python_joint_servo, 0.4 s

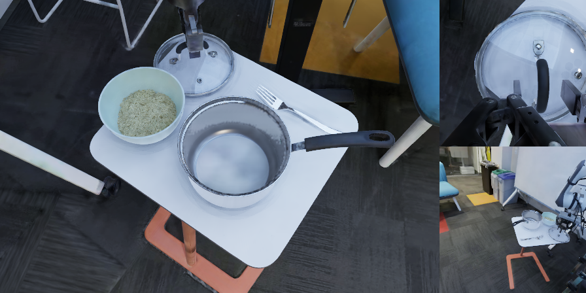R joints -14 45 -15 -126 47 166 8, 398 -295 66, -1 1 -100, 99 17 -1, 46. Camera 886 -256 571, -46 1 -89, 3 100 0
arm.servo_j([-0.245, 0.783, -0.270, -2.202, 0.813, 2.892, 0.142])
arm.gripper.move(0.046)

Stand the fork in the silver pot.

arm.servo_j([-0.192, 0.715, -0.323, -2.244, 0.787, 2.855, 0.187])
